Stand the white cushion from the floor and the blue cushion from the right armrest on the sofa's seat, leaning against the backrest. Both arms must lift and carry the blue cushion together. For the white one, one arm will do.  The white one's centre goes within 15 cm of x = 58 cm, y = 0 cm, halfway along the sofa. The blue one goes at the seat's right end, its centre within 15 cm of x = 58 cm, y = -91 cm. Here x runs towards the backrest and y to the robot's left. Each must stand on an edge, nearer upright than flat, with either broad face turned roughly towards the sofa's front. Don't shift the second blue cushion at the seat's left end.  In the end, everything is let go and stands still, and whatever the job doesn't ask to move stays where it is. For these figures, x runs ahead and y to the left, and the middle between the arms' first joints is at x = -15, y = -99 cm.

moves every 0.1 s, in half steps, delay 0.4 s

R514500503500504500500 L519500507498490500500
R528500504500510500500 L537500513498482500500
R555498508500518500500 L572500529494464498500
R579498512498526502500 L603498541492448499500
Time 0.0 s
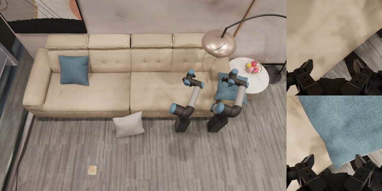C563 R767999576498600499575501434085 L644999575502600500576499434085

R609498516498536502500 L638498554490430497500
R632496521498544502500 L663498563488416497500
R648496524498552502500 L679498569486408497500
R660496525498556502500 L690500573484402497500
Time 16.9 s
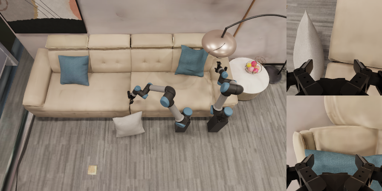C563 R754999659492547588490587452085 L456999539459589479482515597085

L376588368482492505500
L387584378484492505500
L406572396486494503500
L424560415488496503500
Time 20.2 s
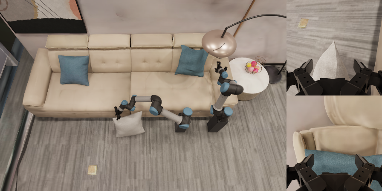C563 R754999659492547588490587452085 L414999494456579458472532590085

L493524490500500500460
L496514494500500500460
L498508496500500500460
L498504498
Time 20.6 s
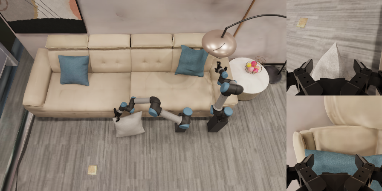C563 R754999659492547588490587452085 L411999490456579458472532590085

L500502500500500500460
L500502500500500500460
L502504500500500500460
L502504500500500500460
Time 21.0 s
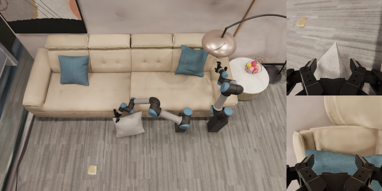C563 R754999659492547588490587452085 L410999489456579458472532590070

L502504500500500498460
L502504500
L502504500
L502504500
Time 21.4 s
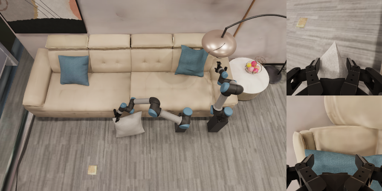C563 R754999659492547588490587452085 L410999489456579458472532590055

L502504500
L502504500
L502504500
L502504500
hold
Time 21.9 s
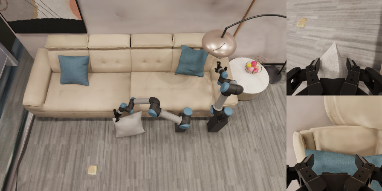C563 R754999659492547588490587452085 L410999489456579458472532590055

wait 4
L514494497500500504490
L524484494500502506490
L547466489503504512490
L565448485505506516490
L587426482508510522490
L603408477508512526490
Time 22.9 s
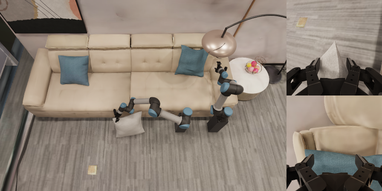C563 R754999659492547588490587452085 L410999489456579458472533590055

L612394474508514529490
L620388473510514531490
L624384471510514533490
L628384471511514535490
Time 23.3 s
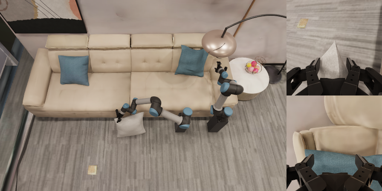C563 R754999659492547588490587452085 L417999487451578460473530591054

L628384471511516537490
L630386471511516537490
L632388471513518539490
L634388470513518539490
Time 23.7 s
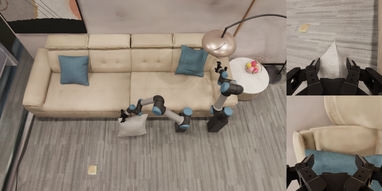C563 R754999659492547588490587452085 L432999484441573466475523594054

L636390468513518543490
L636392468513520545490
L638396468513520547490
L640400468516522549490
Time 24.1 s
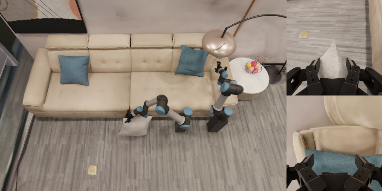C563 R754999659492547588490587452085 L445999481430566473478516596054

L638408470516522551490
L636414470516524551490
L623400475514522549490
L611386478513520543490
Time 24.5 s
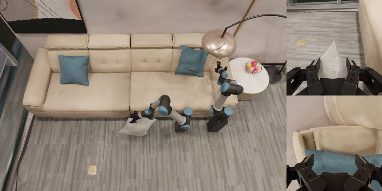C563 R754999659492547588490587452085 L463999476417553483484507599054

L583374484508514531490
L559366490506508522490
L538378495503504514490
L524392498503502510490
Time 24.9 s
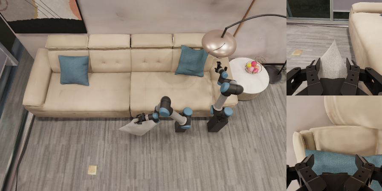C563 R754999659492547588490587452085 L479999473407536495493498600053

L514422499500502506490
L508446499
L506466500
L504476500
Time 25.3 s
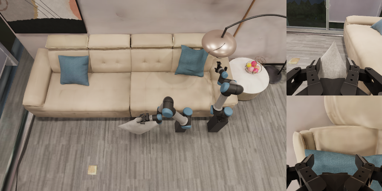C563 R754999659492547588490587452085 L487999471404527500498495600053

L504482500
L502484500
L502486500
L502486500
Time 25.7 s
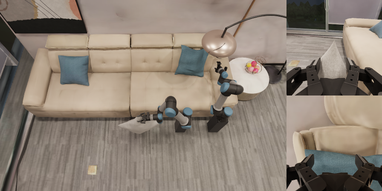C563 R754999659492547588490587452085 L488999471404527500499495600053

L502486500
L506466504
L509446507
L513408517502502502490
L518376525502504502490
L522340532502506502490
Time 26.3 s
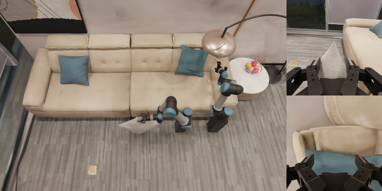C563 R754999659492547588490587452085 L488999471404526500499495600053

L529314538502508502490
L531296542500508502490
L533284544500510500490
L535278546500510500490
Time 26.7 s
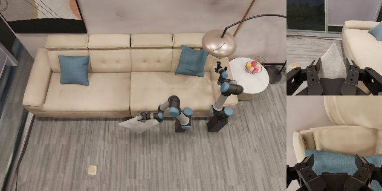C563 R754999659492547588490587452085 L489999472403526501499494600052

L535274546500510500490
L537274547500510502490
L540274551502510502490
L547280563502510502490
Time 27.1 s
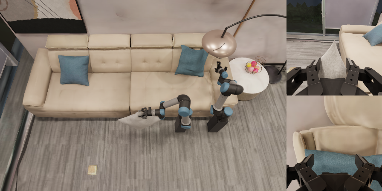C563 R754999659492547588490587452085 L492999477403525504503494600052

L555286572502510502490
L571304593500512502490
L584320612500514502490
L600352633500514502490
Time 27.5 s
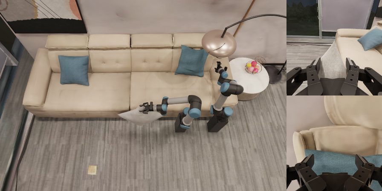C563 R754999659492547588490587452085 L495999482404526508507494600052

L611380648500516502490
L620416662502516500490
L624444670502516500490
L629472673502516500490
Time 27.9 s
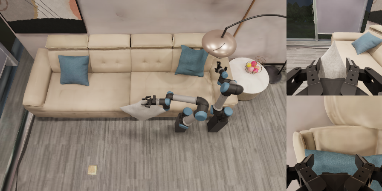C563 R754999659492547588490587452085 L503999493404525513512494599052

L629490675500514500490
L631504675500514502490
L631510677500514502490
L625516676500514502490
